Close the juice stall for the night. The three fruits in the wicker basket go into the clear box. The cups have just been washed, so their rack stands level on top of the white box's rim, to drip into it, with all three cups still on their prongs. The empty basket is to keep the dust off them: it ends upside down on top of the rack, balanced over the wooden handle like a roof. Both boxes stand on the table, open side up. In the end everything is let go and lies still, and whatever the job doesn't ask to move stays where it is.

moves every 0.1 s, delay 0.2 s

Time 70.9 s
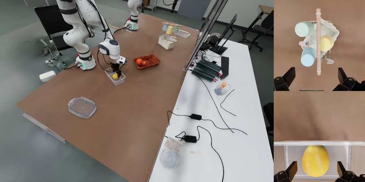C554 R460704448498600499563500423086e395549478 L610615625500600500466500406088e523552707

R495469507
R495486507
R495497508
R496500508
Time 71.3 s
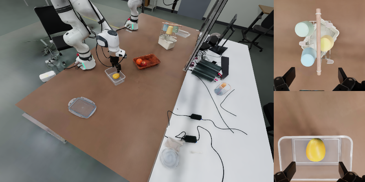C554 R460689447500600497563498423088e379547486 L610615625500600500466500406088e523552707

R497500507
R498499507
R499498506
R499498504
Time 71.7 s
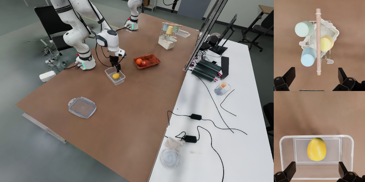C554 R460689447499600498563499422088e378547486 L610615625500600500466500406088e523552707

R499497503
R499497501
R499497501
hold
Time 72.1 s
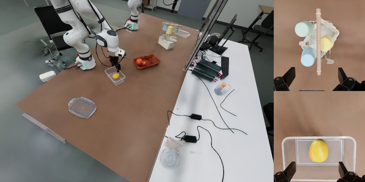C554 R459689449499600500563501423088e377547487 L610615625500600500466500406088e523552707

hold
hold
hold
hold
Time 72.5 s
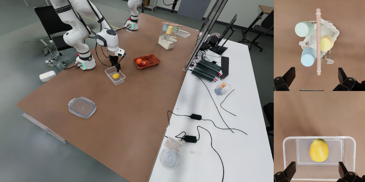C554 R459688449500600500563500423088e376547487 L610615625500600500466500406088e523552707

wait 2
R506500500499498500500e505500498
R521498503499492500500e515500494
R544495507499484500500e530500488
R571493514500475500500e549502482
R594496523500468502500e571506478
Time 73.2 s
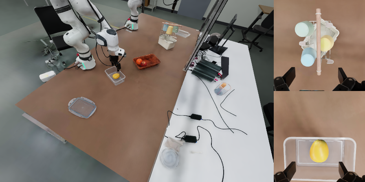C554 R461688450501600500567499425088e377547487 L610615625500600500466500406088e523552707

R611503534500462503500e591512478
R621513547500458504500e605519482
R622522559500456504500e611528489
R589525543501469504500e588525493
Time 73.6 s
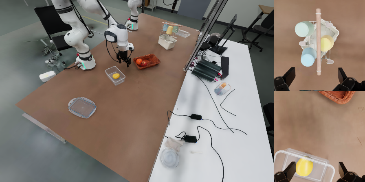C554 R484681458504600499587496451088e387547484 L610615625500600500466500406088e523552707

R582528545500470504500e583531501
R575529546499470504500e575534508
R573526553499469503500e570536513
R565525552499473502500e562535516
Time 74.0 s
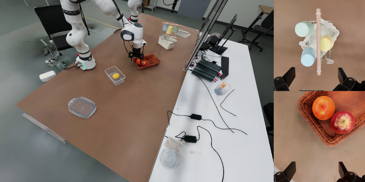C554 R509684475503600500598498483088e408552483 L610615625500600500466500406088e523552707

R549524538499481502500e549530513
R531522517498489502500e535523508
R518517500498495502500
R511513491
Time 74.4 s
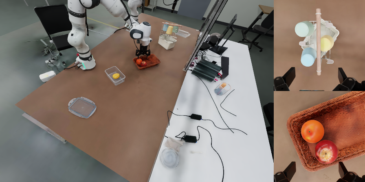C554 R526688494502600501599498514088e423559487 L610615625500600500466500406088e523552707

R507511489
R506510491
R506511492
R506511494
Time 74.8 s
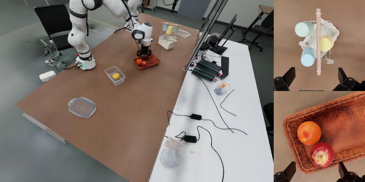C554 R529689494501600501599499516088e426561488 L610615625500600500466500406088e523552707

R506509495
R504506497
R502502498
R500499498
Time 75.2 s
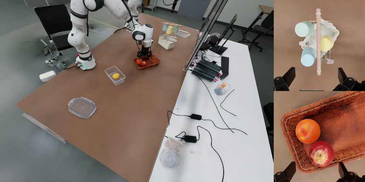C554 R529691493500600501599500516088e427563488 L610615625500600500466500406088e523552707

R499497499
R498497499
R498497500
R497498500
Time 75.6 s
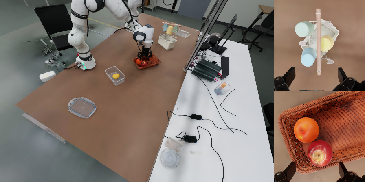C554 R531693493500600500599500517088e429564488 L610615625500600500466500406088e523552707

R497498500
R497498500
R497498500
R497498500
R497498500
R497499500
R497500500
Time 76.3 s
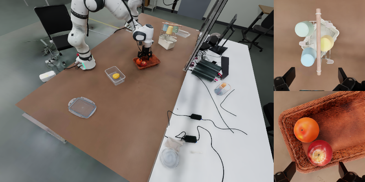C554 R531692493500600500599500517088e429563488 L610615625500600500466500406088e523552707

R498501500
hold
R501503501
R502505501
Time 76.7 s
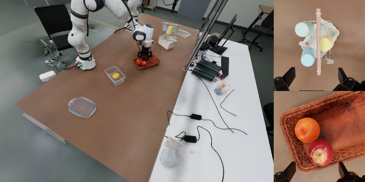C554 R530692493500600499599500517088e428563488 L610615625500600500466500406088e523552707

R504512502
R506519504
R508525504
R509530503
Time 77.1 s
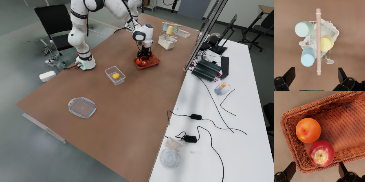C554 R529692493499600499599501516088e428563488 L610615625500600500466500406088e523552707

R510532502
R510533501
R509531500
R510530500
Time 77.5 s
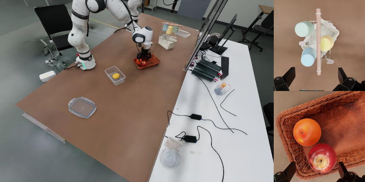C554 R529698494499600499599501517088e431565488 L610615625500600500466500406088e523552707

R510529500
R510528500
R510524500
R510520500
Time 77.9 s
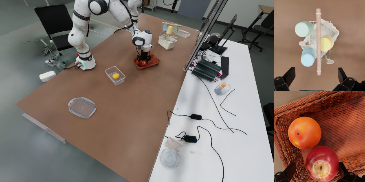C554 R529705494499600499599501517088e434568488 L610615625500600500466500406088e523552707

R510515500
R511510501
R511508501
R511507501
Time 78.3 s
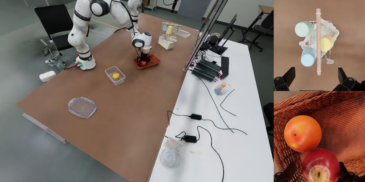C554 R529709494499600499599501517088e436570488 L610615625500600500466500406088e523552707

R511507500
R511507500
R510507500500500499460
R508506500500500499460
R505505500500500500460
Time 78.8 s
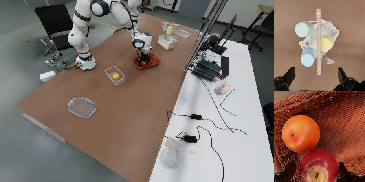C554 R530710494500600499599500517088e436570489 L610615625500600500466500406088e523552707

R502502500500500500460
R499503500501500500460
R498503500500500501460
R498503500500500501460
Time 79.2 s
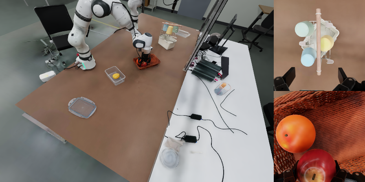C554 R532710494501600499599500517069e438572489 L610615625500600500466500406088e523552707

R498503500
R498503500
R498503500
R498503500
R498496500
R498489500
R498471500
R498453500
R498435500
R497423500
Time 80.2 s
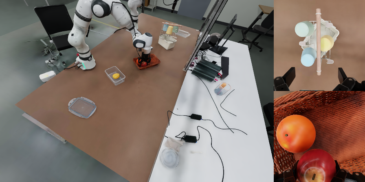C554 R532710494500600499599500517069e437571489 L610615625500600500466500406088e523552707

R494430500
R492442500
R491463501
R491478501
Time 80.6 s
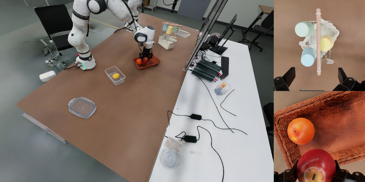C554 R534694494500600499599500516069e432566488 L610615625500600500466500406088e523552707

R491487501
R491490501
R491490501
R492489501
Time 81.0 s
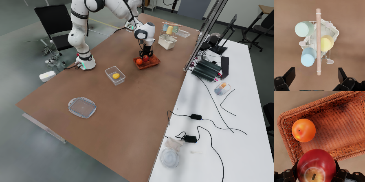C554 R533689493500600499599500516069e429564488 L610615625500600500466500406088e523552707

R493490501
R494492502
R496495502
R498499502
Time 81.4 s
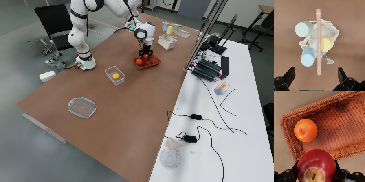C554 R532687493500600499599501516069e428563488 L610615625500600500466500406088e523552707

R500502502
R501503502
R502503501
R503502501
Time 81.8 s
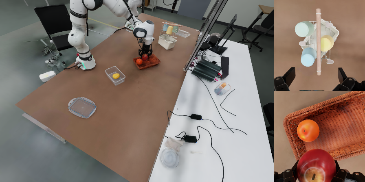C554 R531686494500600499599501517069e426562488 L610615625500600500466500406088e523552707

R503502501
R503502500
R503502500
R503502500
R503502500
R502501497e501501498
R498500488501498499490e497498495
R491499474501496499490e491494491
R480497458501493499490e483489487
R467495444501490500490e473483483
